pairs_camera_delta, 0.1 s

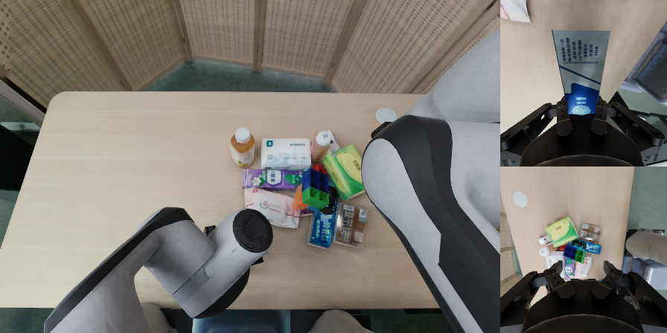R 239 21 518, -2 37 93, -3 93 -37, 85. L -105 237 678, -34 43 84, 27 90 -35, 46. Camera 795, 1 -37 -93

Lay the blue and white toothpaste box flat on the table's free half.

L: position x=+0 y=-2 z=+0 rotation rx=+0.0 ry=+0.1 rz=+0.0 grip=-40
